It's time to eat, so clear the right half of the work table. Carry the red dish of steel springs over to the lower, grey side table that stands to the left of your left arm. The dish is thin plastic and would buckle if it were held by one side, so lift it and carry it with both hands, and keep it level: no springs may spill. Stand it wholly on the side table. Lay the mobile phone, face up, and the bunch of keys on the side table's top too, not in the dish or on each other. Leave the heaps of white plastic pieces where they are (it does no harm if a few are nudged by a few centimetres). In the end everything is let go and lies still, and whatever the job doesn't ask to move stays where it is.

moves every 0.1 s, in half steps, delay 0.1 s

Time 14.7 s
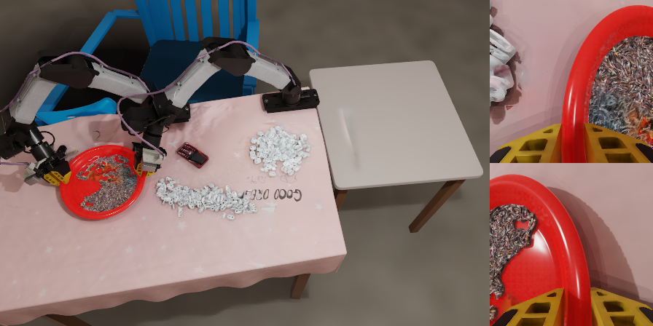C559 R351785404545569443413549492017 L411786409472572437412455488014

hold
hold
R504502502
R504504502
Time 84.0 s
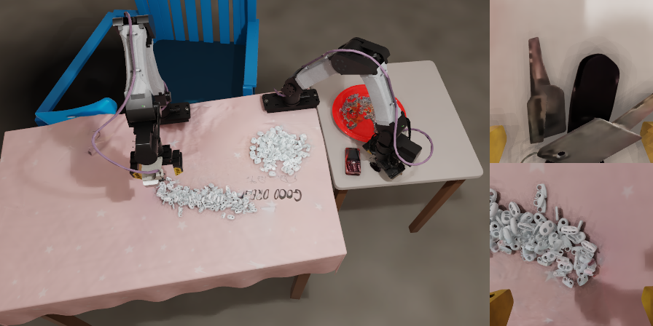C559 R431766400504597477401501488093 L611808435518597516554504416093

L509392487494500496500
L507400488494500498500
L498428494
L494448500
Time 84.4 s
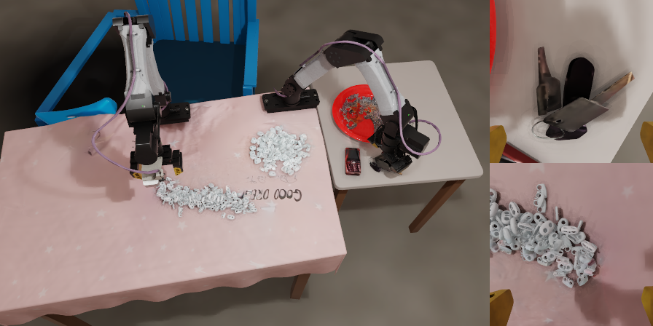C559 R431766400504597477401501488093 L613796434520597515554502416093

L494464500
L500468494
L505468490494500496500
L507468488492500493500
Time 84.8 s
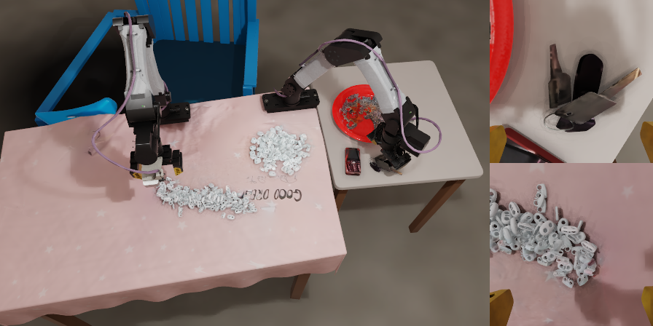C559 R431766400504597477401501488093 L611794435517597517554505416093

L507470488492500493500
L509470487492500493500
L507474488492500495500
L505484490
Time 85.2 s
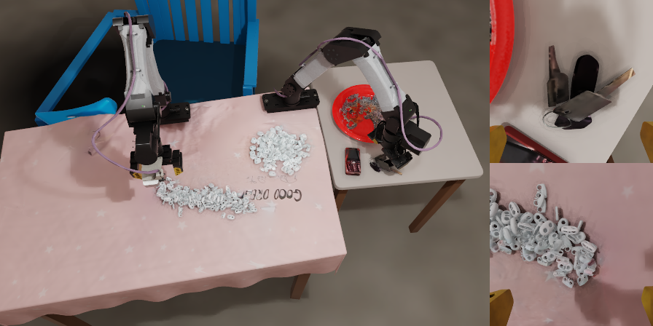C559 R431766400504597477401501488093 L612792435519597516554503416093

L500494494
hold
hold
hold
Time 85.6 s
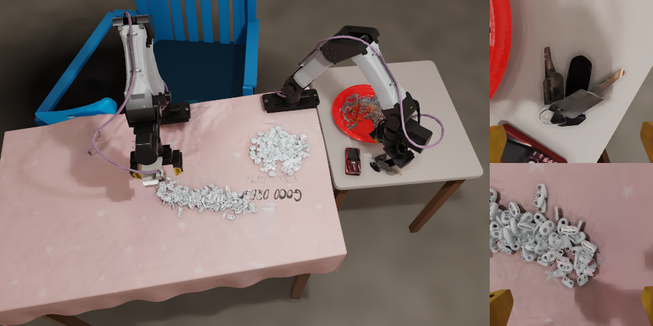C559 R431766400504597477401501488093 L612790434519597514554501416093

hold
hold
hold
hold
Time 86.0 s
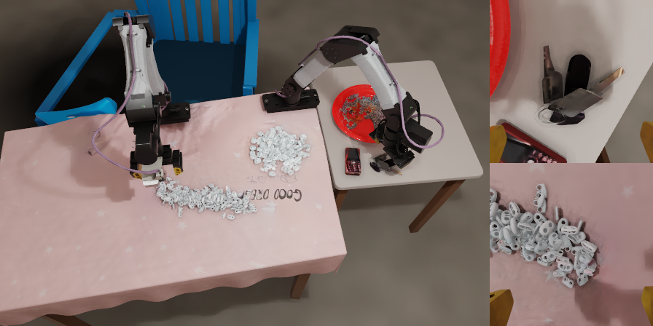C559 R431766400504597477401501488093 L612790434519597513554501416093

hold
hold
hold
hold
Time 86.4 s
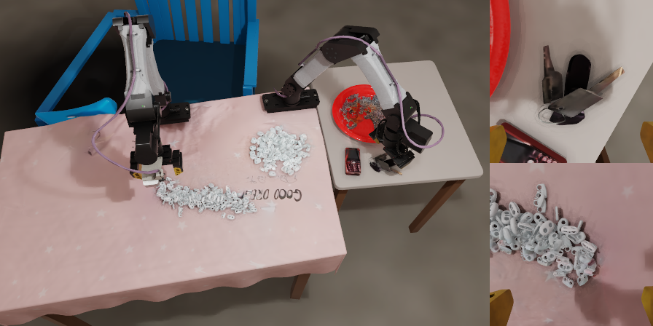C559 R431766400504597477401501488093 L612790434519597513554501416093

hold
hold
hold
hold
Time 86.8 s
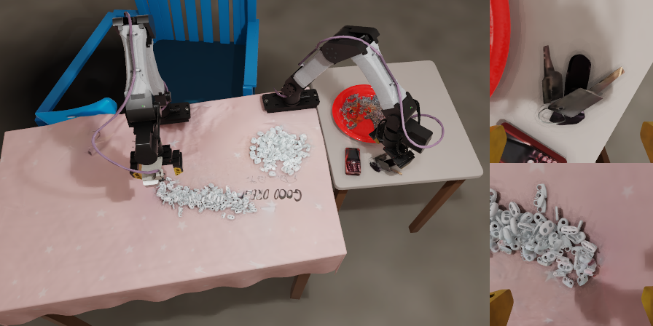C559 R431766400504597477401501488093 L612790434519597513554501416093

hold
hold
hold
hold
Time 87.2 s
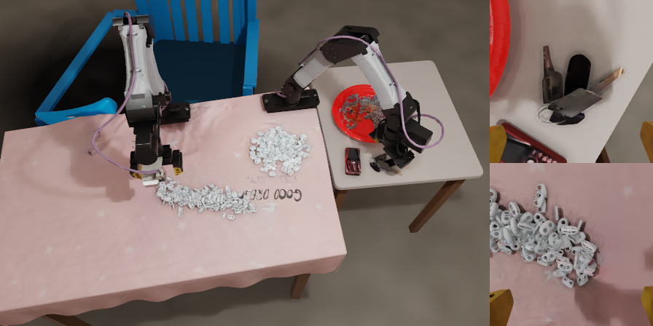C559 R431766400504597477401501488093 L612790434519597513554501416093

done
